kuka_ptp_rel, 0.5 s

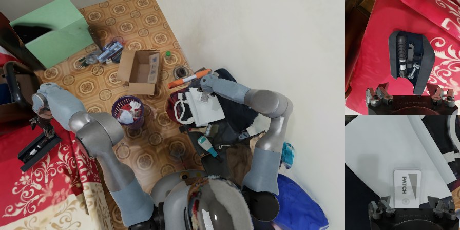R joints -127 -71 63 74 6 11 -42, 636 -225 124, 27 -15 -95, 48 87 0, 77. L joints 106 79 9 -68 -81 22 55, 425 692 376, -26 63 -73, -73 -63 -28, 78. Camera 116 87 1230, 34 -5 -94, -16 -99 0

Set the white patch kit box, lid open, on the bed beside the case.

R: PTP_REL {A1 -5.07, A2 -1.21, A3 -0.48, A4 -5.00, A5 -1.22, A6 0.50, A7 2.48}
R: GRIP(74.9)
L: PTP_REL {A1 -0.71, A2 -1.00, A3 -1.67, A4 0.17, A5 1.93, A6 1.20, A7 0.35}
L: GRIP(78.4)
